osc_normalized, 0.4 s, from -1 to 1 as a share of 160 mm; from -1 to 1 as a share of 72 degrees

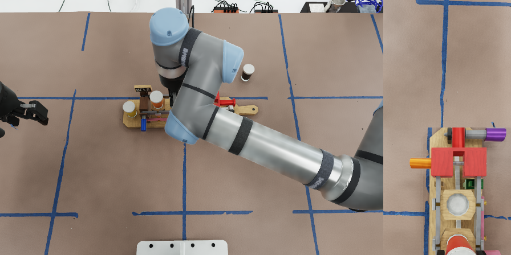R 531 21 124, 0 0 -100, -100 -2 0, 40. L 437 417 170, 0 -1 -100, -2 100 -1, 72. Camera 173 -11 813, 35 -2 -94, -2 -100 2

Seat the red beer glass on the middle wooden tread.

[-0.001, 0.001, 0.004, 0.001, -0.002, 0.001, 0.86, 0.000, 0.000, 0.000, 0.000, 0.000, 0.000, -0.63]
